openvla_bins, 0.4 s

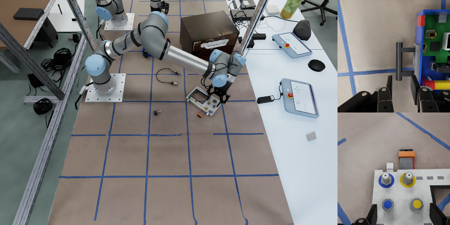R 285 -62 1145, -38 78 50, -75 -58 32, 73. L -90 -659 1365, 0 49 87, -6 87 -49, 29. Camera 1006, 0 -49 -87

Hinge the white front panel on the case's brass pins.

128 130 130 128 128 128 213 128 128 128 128 128 128 82
